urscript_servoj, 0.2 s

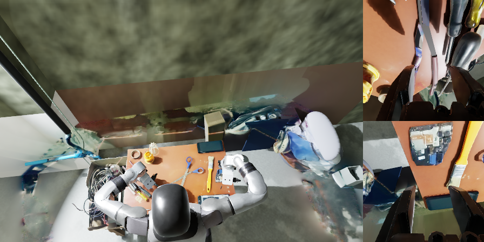R joints -62 -92 62 -4 -36 -50 44, 252 -262 100, 25 -4 -97, 20 98 1, 38. L joints -58 64 -62 -14 28 5 -85, 264 180 49, 13 20 -97, -68 73 6, 40. Camera -158 -28 1165, 56 -3 -83, -10 -100 -2
servoj([-1.0824, -1.6089, 1.0848, -0.0652, -0.6271, -0.8690, 0.7663]) # right
rq_move(135) # right
servoj([-1.0107, 1.1248, -1.0758, -0.2466, 0.4962, 0.0887, -1.4784]) # left
rq_move(129) # left

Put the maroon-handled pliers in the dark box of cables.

rq_move(134) # right
servoj([-1.0285, 1.1144, -1.0661, -0.2506, 0.4958, 0.0920, -1.4799]) # left
rq_move(128) # left
